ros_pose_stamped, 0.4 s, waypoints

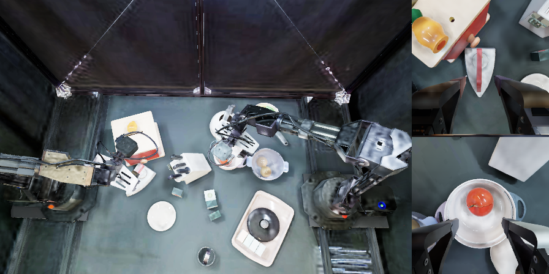R 156 -108 83, -15 14 -98, 60 80 3, 60. L 53 226 122, 27 -18 -95, -51 -86 1, 39. Camera -140 -26 922, 38 1 -93, 3 -100 0
right_pose: {position: {x: 0.1560, y: -0.1078, z: 0.0827}, orientation: {x: -0.311, y: -0.945, z: -0.046, w: 0.093}}
right_gripper: {position: 0.0604}
left_pose: {position: {x: 0.0526, y: 0.2264, z: 0.1216}, orientation: {x: 0.952, y: -0.258, z: 0.158, w: 0.050}}
left_gripper: {position: 0.0391}

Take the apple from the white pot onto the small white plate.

right_pose: {position: {x: 0.1538, y: -0.1020, z: 0.0876}, orientation: {x: -0.272, y: -0.958, z: -0.033, w: 0.084}}
left_pose: {position: {x: 0.0490, y: 0.2289, z: 0.1046}, orientation: {x: 0.951, y: -0.261, z: 0.162, w: 0.044}}
left_gripper: {position: 0.0383}
